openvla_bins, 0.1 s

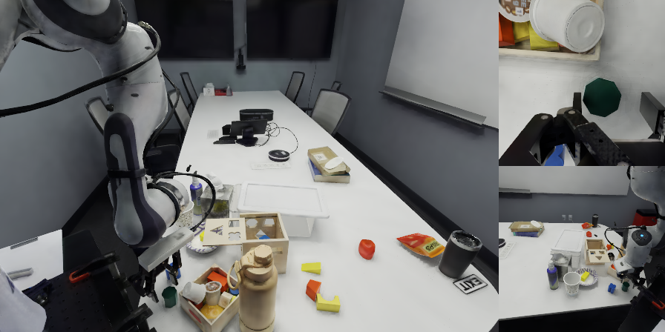R -232 344 668, 19 94 29, -60 35 -72, 60. Camera 666, 0 -89 -46

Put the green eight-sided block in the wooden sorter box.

129 130 129 128 128 128 178
